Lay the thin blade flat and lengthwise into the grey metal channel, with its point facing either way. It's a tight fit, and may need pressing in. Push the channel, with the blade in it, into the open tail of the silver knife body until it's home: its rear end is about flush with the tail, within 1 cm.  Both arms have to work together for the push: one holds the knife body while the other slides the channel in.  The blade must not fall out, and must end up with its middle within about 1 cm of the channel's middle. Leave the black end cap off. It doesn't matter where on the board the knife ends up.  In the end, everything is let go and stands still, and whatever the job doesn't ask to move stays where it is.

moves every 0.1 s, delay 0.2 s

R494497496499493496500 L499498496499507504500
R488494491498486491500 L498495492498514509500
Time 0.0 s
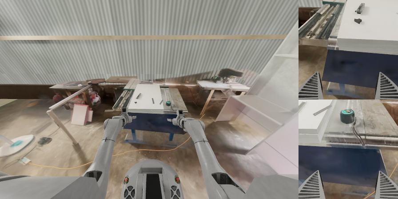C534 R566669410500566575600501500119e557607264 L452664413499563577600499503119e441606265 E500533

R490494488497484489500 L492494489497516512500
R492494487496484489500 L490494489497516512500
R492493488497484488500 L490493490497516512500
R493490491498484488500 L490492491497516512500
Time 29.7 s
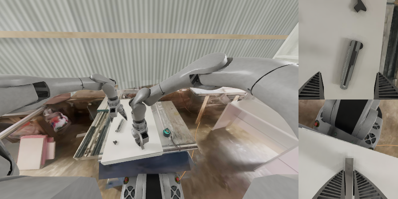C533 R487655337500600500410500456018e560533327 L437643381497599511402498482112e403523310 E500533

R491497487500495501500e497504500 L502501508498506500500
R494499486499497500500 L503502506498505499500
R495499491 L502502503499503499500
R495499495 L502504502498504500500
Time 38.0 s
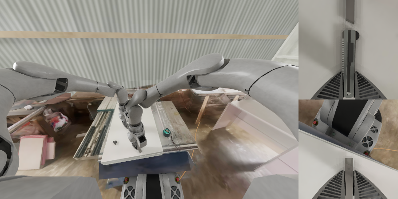C533 R482655331500600500414500448018e557534327 L456655375501600500415501448023e418519319 E500533

hold
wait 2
R499501503
R498500505500498500500
R497500506
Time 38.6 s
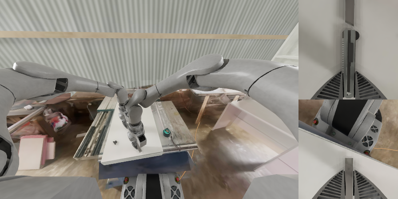C533 R482655332500600500415500448018e557534327 L456655375501600500415501448023e418519319 E500533

R496500506
R497501504
R497500504
R497500504
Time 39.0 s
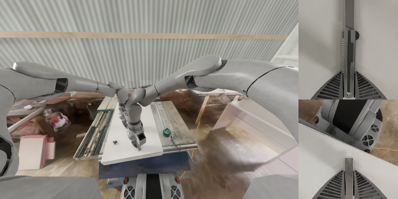C533 R481655334500600500415500447018e555534327 L456655375501600500415501448023e418519319 E500533

R497500504
R499501502
hold
hold
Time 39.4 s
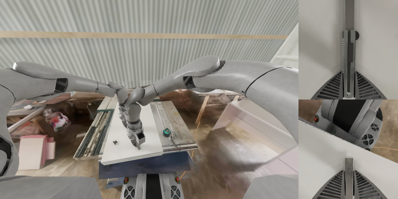C533 R480655335500600501415500447018e554535327 L456655375501600500415501448023e418519319 E500533

hold
R496500507
R493500512
R492500512
R496500507
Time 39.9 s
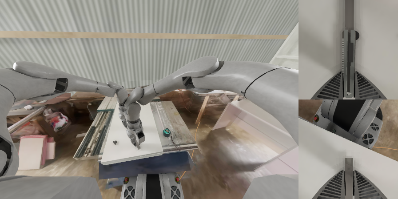C533 R479655337500600500415500447018e553536326 L456655375501600500415501448023e418519319 E500533

R497500506
R496500506
R496500506
R497501505
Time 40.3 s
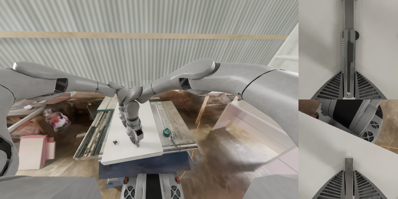C533 R477654340500600500415500447018e550537326 L456655375501600500415501448023e418519319 E500533

R497500505e499508499
R497500505e499509499
R498501504
R498501503
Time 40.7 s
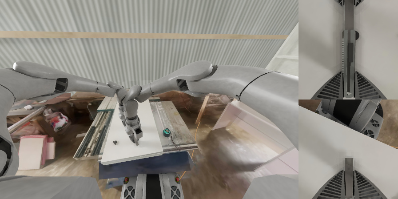C533 R476654343500600501415500447018e549539325 L456655375501600500415501448023e418519319 E500533

R499501502
hold
hold
hold
